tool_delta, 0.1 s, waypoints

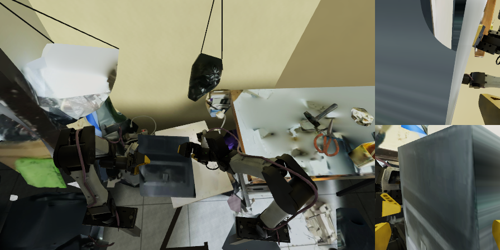R 16 838 402, -77 56 31, 61 78 11, 94. L -170 890 366, 95 31 5, 31 -95 5, 72. Camera 916, 2 83 55, 100 -2 0

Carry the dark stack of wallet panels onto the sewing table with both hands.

R492527497492499504500 L505489489506500501506
